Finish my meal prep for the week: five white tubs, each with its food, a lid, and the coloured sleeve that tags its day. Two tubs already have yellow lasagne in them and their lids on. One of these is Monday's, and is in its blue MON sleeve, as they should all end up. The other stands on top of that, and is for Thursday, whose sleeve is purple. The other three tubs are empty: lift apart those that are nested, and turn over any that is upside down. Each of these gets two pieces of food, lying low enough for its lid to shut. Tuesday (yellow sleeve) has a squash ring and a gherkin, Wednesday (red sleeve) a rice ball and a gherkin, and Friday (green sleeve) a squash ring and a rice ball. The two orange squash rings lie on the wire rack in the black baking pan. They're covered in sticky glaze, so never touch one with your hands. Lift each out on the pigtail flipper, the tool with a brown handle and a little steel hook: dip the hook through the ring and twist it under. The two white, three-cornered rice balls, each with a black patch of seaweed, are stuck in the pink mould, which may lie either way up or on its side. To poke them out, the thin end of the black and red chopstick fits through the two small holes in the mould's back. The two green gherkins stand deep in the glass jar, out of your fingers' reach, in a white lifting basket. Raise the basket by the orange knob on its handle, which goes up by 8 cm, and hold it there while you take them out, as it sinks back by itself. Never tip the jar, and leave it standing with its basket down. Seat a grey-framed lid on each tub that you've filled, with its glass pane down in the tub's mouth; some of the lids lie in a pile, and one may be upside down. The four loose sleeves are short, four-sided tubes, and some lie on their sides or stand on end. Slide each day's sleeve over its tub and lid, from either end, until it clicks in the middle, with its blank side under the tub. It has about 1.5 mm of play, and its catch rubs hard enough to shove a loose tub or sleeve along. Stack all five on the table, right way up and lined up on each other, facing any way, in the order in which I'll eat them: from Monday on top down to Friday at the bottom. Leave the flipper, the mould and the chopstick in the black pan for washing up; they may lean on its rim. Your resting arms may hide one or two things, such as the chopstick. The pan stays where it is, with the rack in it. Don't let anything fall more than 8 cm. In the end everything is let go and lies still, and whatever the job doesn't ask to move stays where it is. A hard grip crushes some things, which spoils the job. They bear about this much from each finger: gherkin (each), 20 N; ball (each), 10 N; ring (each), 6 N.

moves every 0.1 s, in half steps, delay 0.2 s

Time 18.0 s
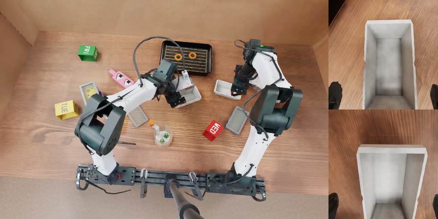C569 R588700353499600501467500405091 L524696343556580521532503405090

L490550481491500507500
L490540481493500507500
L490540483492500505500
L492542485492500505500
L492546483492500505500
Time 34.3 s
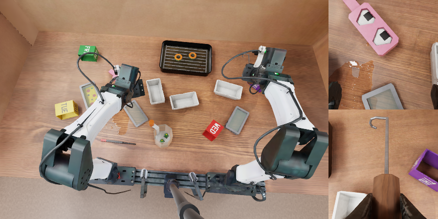C569 R594677358515578561597502475024 L464688347490583556599501517091

R449490535
R451492533496504502490
R447494535494504503490
R432494545494502505490
R451496533
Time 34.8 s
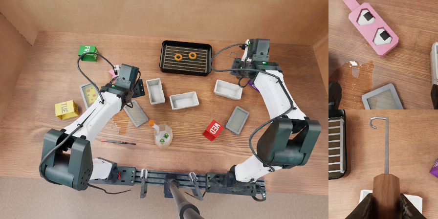C569 R581676364511582556597503477024 L464688347490583556599501517091

R451498533496504504490
R447502535494504503490
R430504545494502505490
R447504533
R449508533496504504490
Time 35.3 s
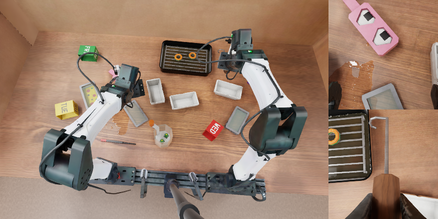C569 R567677371507586551598504480024 L464688347490583556599501517091

R447510533494504503490
R438514540494502503490
R447514531494502503490
R460516526496502502490
R470516523
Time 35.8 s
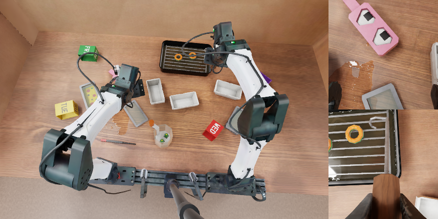C569 R554680376503589545598505482024 L464688347490583556599501517091

R472516523498502502490
R474518519
R478516516
R481514514498502502490
R483510514
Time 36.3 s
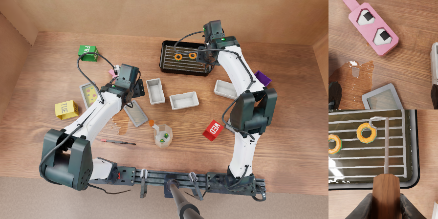C569 R549684379502590543598506483024 L464688347490583556599501517091

R483510514
R483512512
R483512510498502502490
R487508509
R491504507
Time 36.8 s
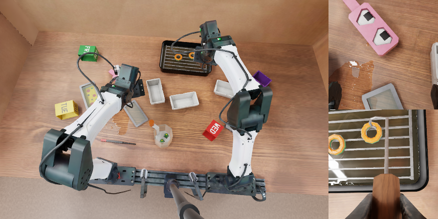C569 R546685380501590543598507483024 L464688347490583556599501517091

R493502507
R493502507
R495502507
R494504505
R494506503
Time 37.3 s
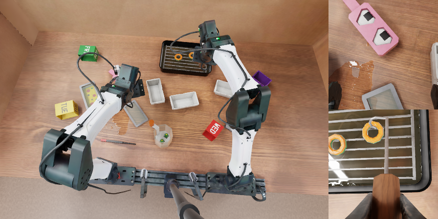C569 R546685381501591542598507482024 L464688347490583556599501517091

R496504502
hold
hold
hold
hold
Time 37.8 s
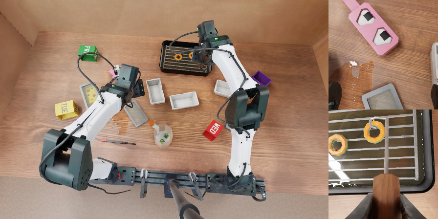C569 R545686381501591542598507482024 L464688347490583556599501517091

R498508502
R496516504
R496518504502500502490
R498524498
R501530490
R502536484492500499490
R500532484494500499490
R501532486
